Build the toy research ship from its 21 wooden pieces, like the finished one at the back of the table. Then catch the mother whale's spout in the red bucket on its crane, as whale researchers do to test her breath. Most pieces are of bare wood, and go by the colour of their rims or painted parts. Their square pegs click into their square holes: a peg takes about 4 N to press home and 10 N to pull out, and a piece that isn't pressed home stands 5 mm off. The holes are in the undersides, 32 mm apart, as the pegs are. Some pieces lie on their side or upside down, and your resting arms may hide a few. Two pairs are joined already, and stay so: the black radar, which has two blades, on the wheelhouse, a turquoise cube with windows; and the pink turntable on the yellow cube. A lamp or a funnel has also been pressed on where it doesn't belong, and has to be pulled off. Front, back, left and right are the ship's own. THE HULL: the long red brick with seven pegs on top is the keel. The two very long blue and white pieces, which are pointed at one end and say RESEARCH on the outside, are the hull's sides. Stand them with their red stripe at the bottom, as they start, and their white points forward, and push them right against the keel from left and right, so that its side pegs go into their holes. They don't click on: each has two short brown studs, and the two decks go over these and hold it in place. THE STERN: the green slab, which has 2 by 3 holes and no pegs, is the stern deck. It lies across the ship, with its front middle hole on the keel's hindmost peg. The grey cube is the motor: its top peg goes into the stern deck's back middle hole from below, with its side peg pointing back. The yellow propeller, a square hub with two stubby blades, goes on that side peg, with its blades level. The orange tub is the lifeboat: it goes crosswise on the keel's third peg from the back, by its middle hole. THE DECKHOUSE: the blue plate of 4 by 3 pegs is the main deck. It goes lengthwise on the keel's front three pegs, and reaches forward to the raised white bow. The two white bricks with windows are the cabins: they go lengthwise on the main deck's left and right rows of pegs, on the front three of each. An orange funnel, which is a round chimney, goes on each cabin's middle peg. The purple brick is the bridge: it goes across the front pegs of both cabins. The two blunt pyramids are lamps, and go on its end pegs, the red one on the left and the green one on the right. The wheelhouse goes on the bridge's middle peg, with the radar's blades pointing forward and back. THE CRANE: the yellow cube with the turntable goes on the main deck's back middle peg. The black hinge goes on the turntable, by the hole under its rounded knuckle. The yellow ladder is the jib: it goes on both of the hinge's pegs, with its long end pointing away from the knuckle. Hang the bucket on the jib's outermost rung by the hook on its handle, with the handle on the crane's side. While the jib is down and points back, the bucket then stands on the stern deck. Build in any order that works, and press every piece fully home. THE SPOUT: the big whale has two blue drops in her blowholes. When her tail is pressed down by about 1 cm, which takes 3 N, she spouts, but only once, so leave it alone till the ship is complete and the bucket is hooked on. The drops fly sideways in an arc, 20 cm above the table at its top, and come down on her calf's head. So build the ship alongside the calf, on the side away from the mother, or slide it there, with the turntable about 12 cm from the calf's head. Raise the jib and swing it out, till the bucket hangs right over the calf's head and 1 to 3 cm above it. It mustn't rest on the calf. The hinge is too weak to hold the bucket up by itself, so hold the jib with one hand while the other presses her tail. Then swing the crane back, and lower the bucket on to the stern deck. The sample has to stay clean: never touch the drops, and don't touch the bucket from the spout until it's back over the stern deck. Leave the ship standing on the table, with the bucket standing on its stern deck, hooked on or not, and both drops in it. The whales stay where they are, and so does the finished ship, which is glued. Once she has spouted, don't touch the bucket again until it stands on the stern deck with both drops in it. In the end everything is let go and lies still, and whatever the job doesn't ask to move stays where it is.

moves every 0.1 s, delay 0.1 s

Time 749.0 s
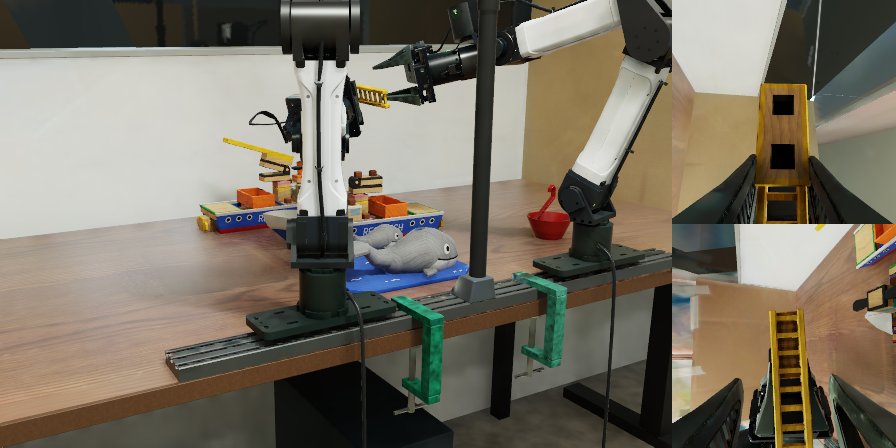C514 R521512573403522511524596516054 L510516569528478593480404483031

L510497499500504499490
L510497499500504499490
L510497499500504499490
L508498499500503499490
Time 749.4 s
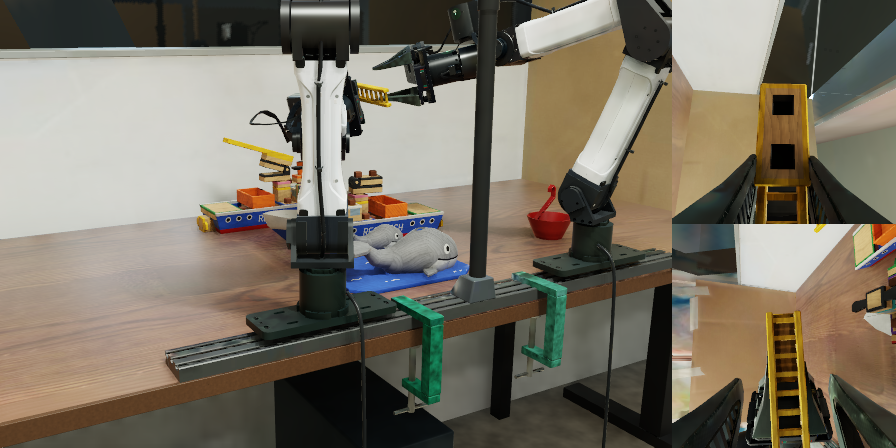C514 R521512573403522511524596516054 L511515569530477593479404483031

L504499499
L502499499
hold
hold
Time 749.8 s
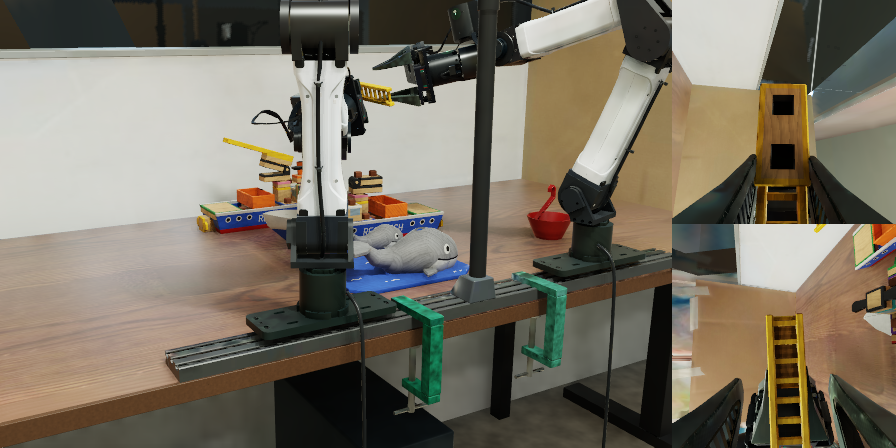C514 R521512573403522511524596516054 L512515568531478592478404484031

hold
hold
R496501500500499501500
R492502501500498502500
R489505501
